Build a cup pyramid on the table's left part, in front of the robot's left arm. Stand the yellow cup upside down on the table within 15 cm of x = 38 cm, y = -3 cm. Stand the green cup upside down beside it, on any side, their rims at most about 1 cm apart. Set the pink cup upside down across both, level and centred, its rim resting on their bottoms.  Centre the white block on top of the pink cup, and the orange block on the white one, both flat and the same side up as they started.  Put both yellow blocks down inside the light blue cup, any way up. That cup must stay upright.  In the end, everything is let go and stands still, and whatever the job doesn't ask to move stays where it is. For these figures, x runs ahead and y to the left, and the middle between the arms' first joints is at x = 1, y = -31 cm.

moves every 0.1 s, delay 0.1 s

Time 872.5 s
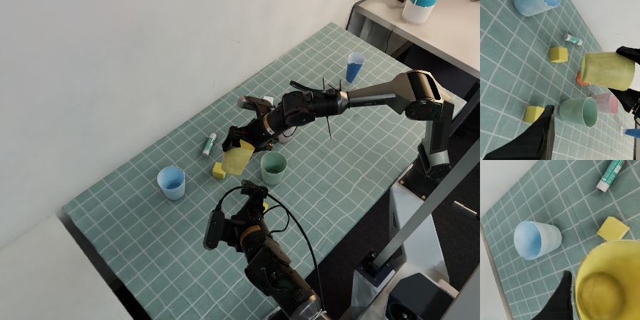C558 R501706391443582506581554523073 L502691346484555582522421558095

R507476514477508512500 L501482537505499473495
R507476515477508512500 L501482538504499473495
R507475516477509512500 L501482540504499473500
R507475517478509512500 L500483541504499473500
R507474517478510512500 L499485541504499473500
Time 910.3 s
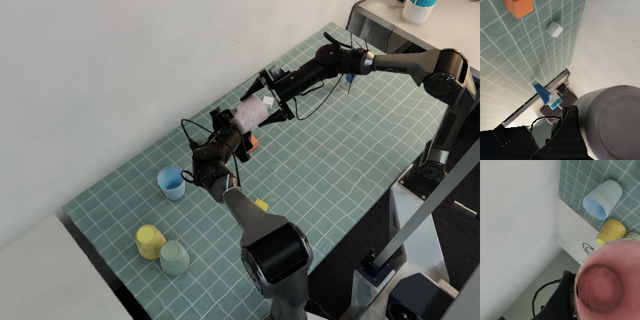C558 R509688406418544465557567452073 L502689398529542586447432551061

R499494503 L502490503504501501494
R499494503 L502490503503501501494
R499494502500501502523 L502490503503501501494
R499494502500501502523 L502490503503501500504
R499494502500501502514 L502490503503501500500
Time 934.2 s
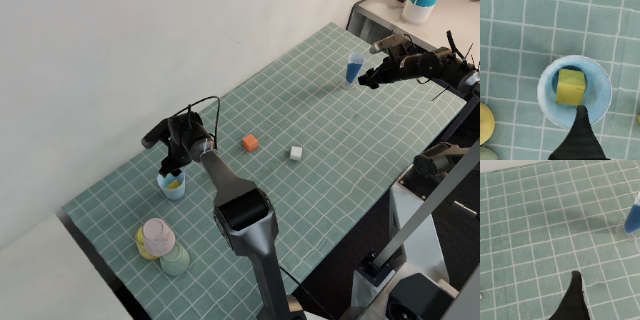C558 R595696446466576555585500552060 L463719385482597518561497579050

L531497507500491499500
L530504506499491499506
L531509506498490499506
L533512507497489499500
L529513506497491499500
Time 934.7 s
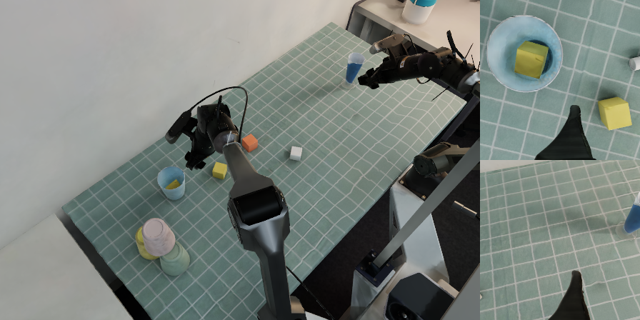C558 R595696446466576555585500552060 L476718391481596518550493587058

L523516503496493499500
L516515501496494499500
L513514500496494499500
L510513499496495500500
L509510500497496500500
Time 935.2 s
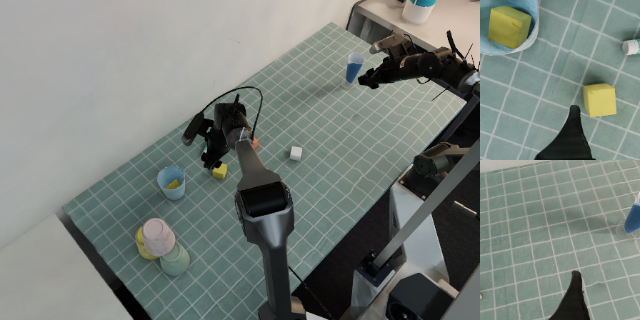C558 R595696446466576555585500552060 L484724394481597515541494591058

L508508500497497500500
L507507500497497500500
L506507500497497501500
L505507500497497501500
L504505499497498501500
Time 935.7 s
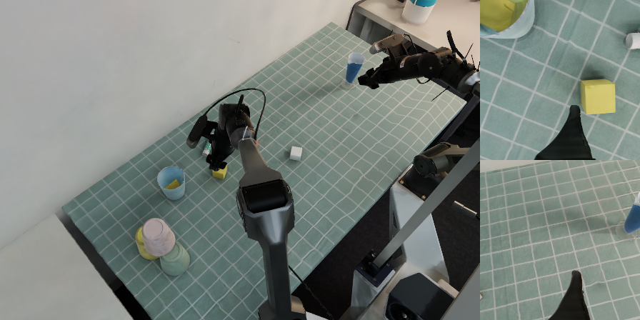C558 R595696446466576555585500552060 L487727394481597513537495593058

L503503498
L502500498
L502499498
L502500498
L502500497
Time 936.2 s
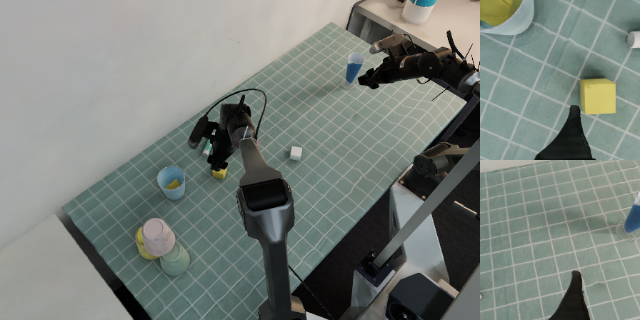C558 R595696446466576555585500552060 L487728395481598512536495593058

L502500497
L502500497
L502500497
L502500497
L502500498
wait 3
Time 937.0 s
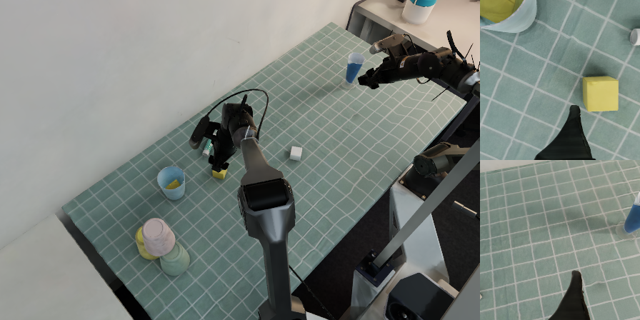C558 R595696446466576555585500552060 L488728394481598510536497593058

hold
L500506501
L500511501499498499500
L498523503497497499500
L497534503496495499500
L496535503497496499500
L494531503498497499500
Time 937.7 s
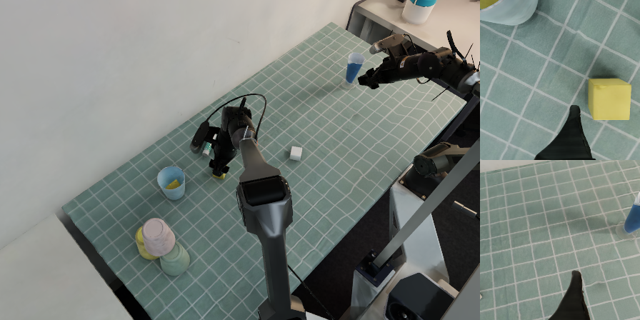C558 R595696446466576555585500552060 L488736394481598505532502595058

L494520504
L494512504
L495505504502500501494
L495502503502500501494
L496501502502500501488
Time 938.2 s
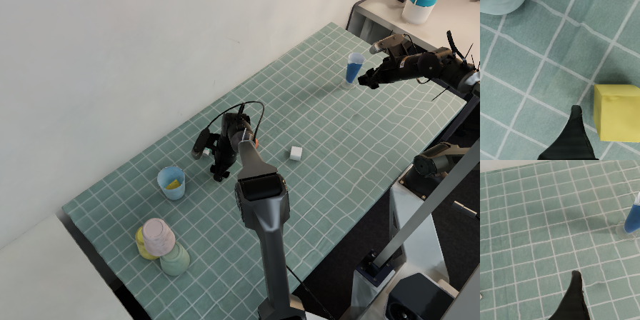C558 R595696446466576555585500552060 L487743394482598502532504595055

L496501502502499500488
L496501501501499500488
L496501501501499500488
L497501501501499500488
L497500501501499500488
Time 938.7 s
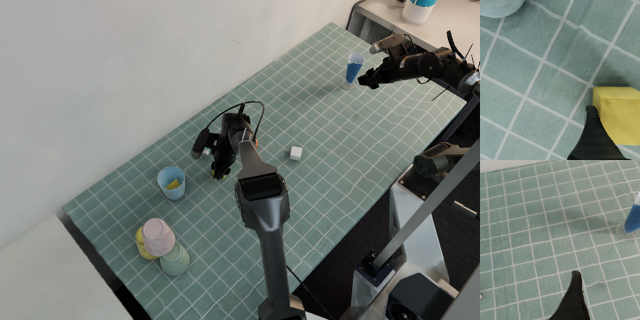C558 R595696446466576555585500552060 L487743395481598502532504595032

L497500501501499500488
L496500501501500500488
L496500501501500500494
L496500501501500500494
L496494500502500500494
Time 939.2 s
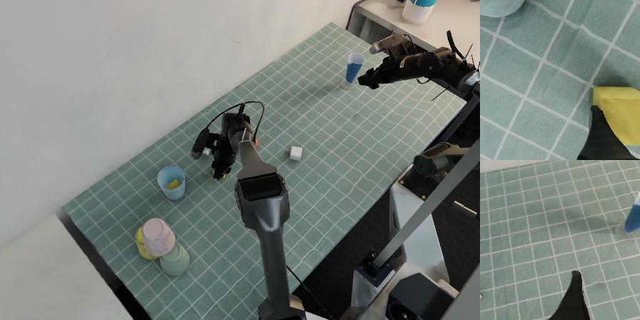C558 R595696446466576555585500552060 L487743395481598502531504595027

L496487500502501500504
L491471498503505501500
L486455496504508502500
L473443491506513503500
L464439485506516504500
L454444479506519505500
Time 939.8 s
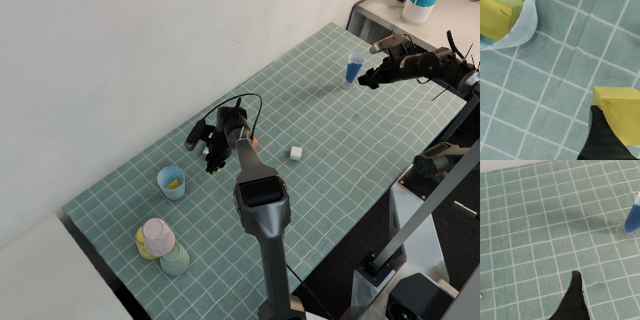C558 R595696446466576555585500552060 L482731394479597509541500591027

L449452475504520505500
L454469476502518504500
L463483479500514502500
L472490485500511501500
L479493490501509501500
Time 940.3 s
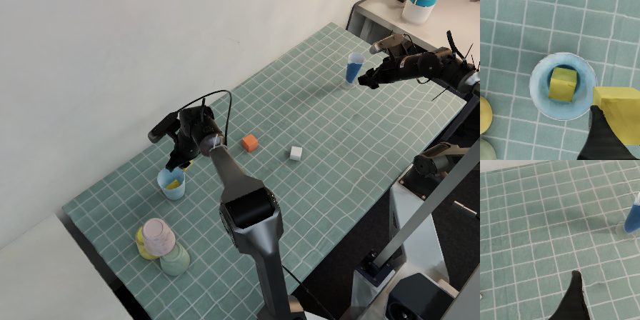C558 R595696446466576555585500552060 L463716385477596516560501580027

L484492493502507501500
L487494496503506501500
L488495497503505501500
L489497498503504501500
L490498498502503500500
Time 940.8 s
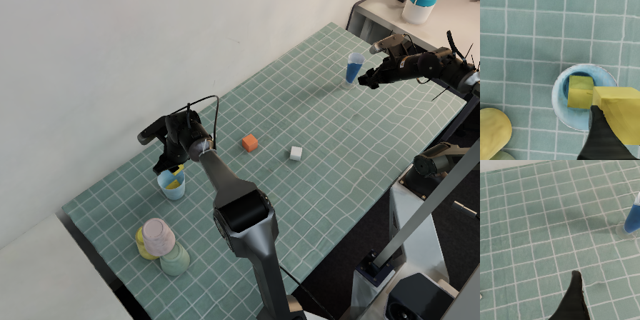C558 R595696446466576555585500552060 L458716382479596517567502574027

L490500498502503500500
L490501497502503500500
L491501498502503500500
L494501500
L496501501
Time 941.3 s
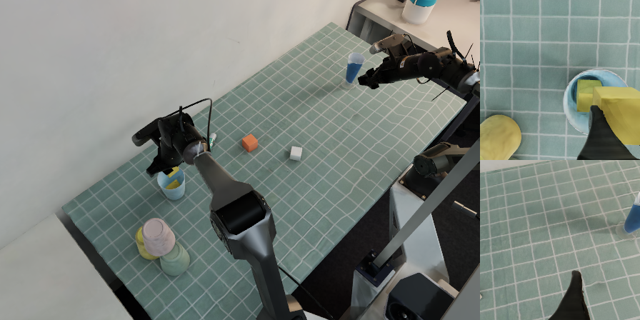C558 R595696446466576555585500552060 L455716381480596517570502571027

L497501501
L497501501
L497501501
L497501501
L497501501
L498501501
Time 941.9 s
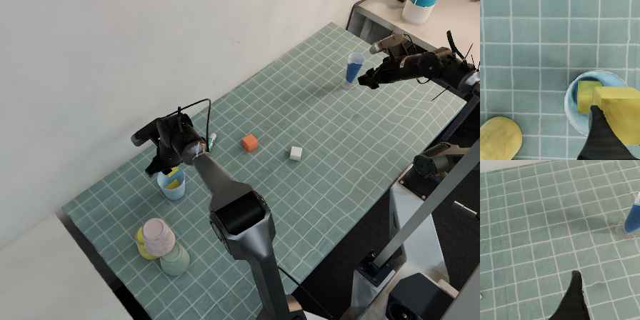C558 R595696446466576555585500552060 L454716381480596518571501571027

hold
hold
hold
hold
hold
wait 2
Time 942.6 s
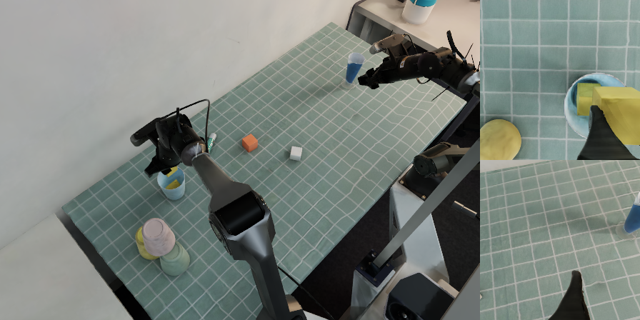C558 R595696446466576555585500552060 L454716381480596519571501571027

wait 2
L501501497
L502501494
L504504492500501500500
L504504492
L502509495
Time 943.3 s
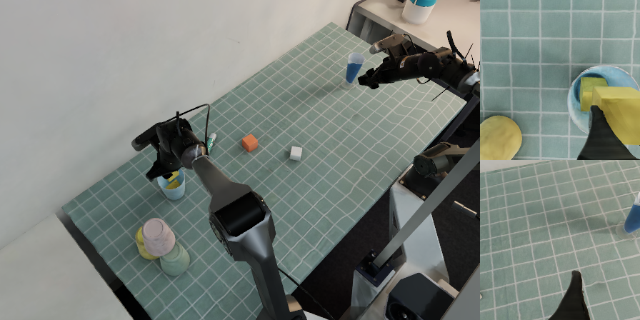C558 R595696446466576555585500552060 L455719379481597518571501570027

L501515498
L500519500
L499521501
L499518501
L499516501
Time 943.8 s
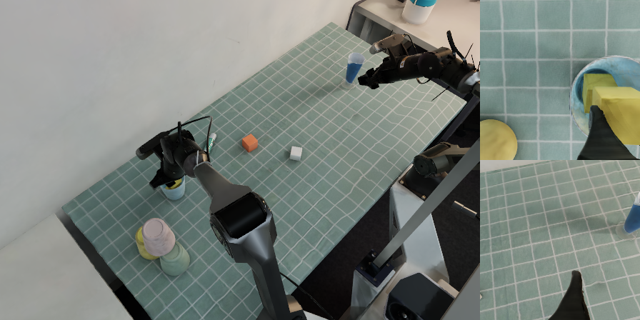C558 R595696446466576555585500552060 L456727378481596519572500569027

L499510500
L499506500
L499503500500499501514
L499501500500499501513
L499501500500500501508
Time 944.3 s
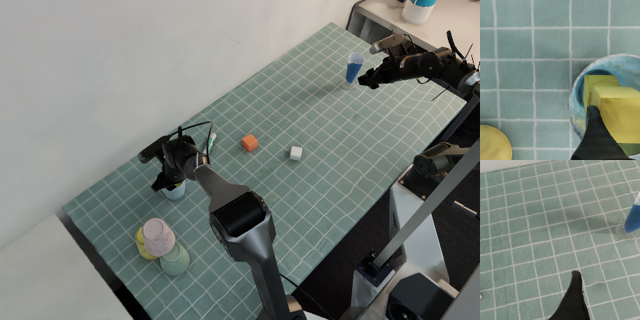C558 R595696446466576555585500552060 L456730378481596520572500569036

hold
hold
hold
L499494499
L500488499
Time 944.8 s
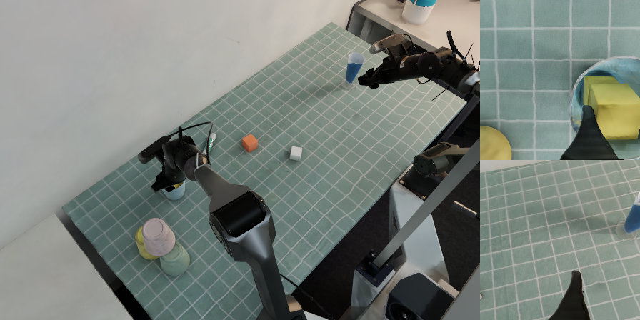C558 R595696446466576555585500552060 L456730378481596520572500569040

L505473500500502500500
L509457502501504500500
L525451506503510501500
L540452510505514502500
L549467512505516501505
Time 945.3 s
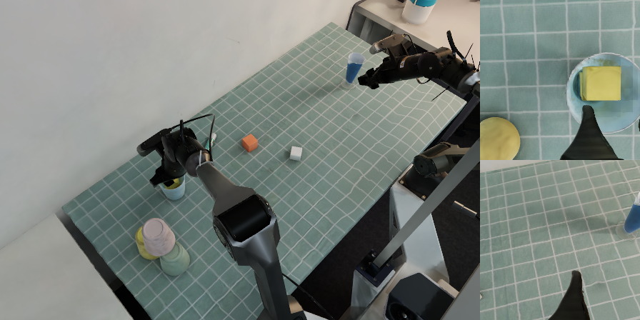C558 R595696446466576555585500552060 L459720378480596522575500566040

L552481511504515500505
L550491509504514500500
L536494508504510500500
L535494510505510501500
L538495510505511501500
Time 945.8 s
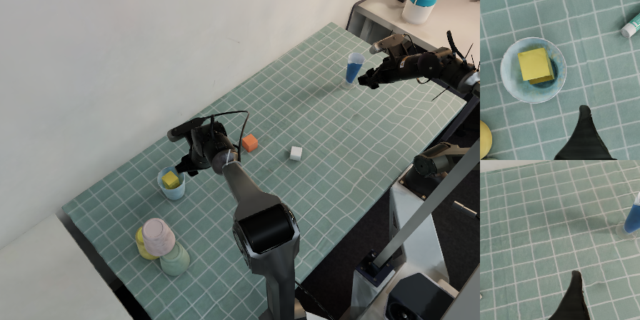C558 R595696446466576555585500552060 L476714382485594530586498550044

L545496512505513501500
L536495510504511501500
L536496510505510501508
L538498510505511501508
L544499511506513501500
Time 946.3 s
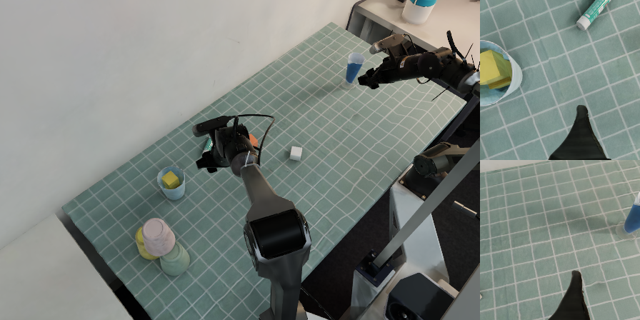C558 R595696446466576555585500552060 L491715385488593535593498537050

L534498509505510501500
L535499510505510501505
L538500511505511501505
L544502512505513501500
L534500509505510501500
